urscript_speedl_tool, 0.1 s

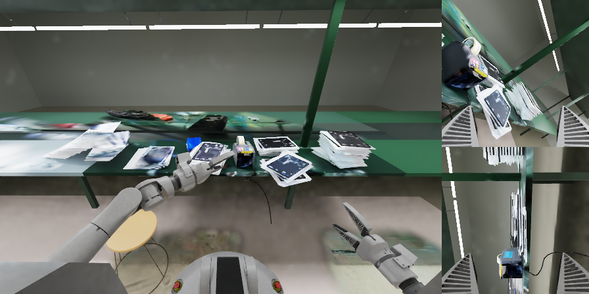R 500 572 474, -17 0 98, 0 100 0, 119. L 17 386 618, 74 5 67, 42 -82 -40, 119. Base. Camera 614, 0 46 89, 100 1 0

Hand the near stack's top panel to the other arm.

speedl(in_tool([0.000, 0.000, 0.000, 0.00, 0.00, 0.00]), a=5) # right
rq_move(2) # right
speedl(in_tool([0.026, -0.008, -0.073, -0.11, 0.14, -0.69]), a=5) # left
rq_move(3) # left
set_base([0.000, 0.000, 0.00])
